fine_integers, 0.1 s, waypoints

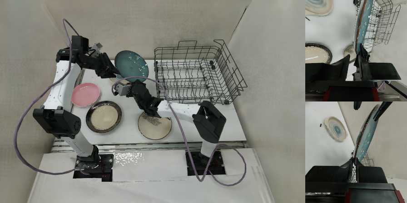R 384 69 228, 89 41 -19, 35 -35 87, 7. L 386 171 298, 44 -59 -68, 8 -73 68, 30. Camera -116 0 857, 51 -3 -86, -3 -100 1
38411,6856,22828,15563,14831,16720,672,38604,17101,29816,23537,3088,5022,3040

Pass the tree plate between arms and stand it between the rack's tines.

38596,6444,26613,15045,14006,17547,0,35152,20418,24871,24249,2705,3472,3008
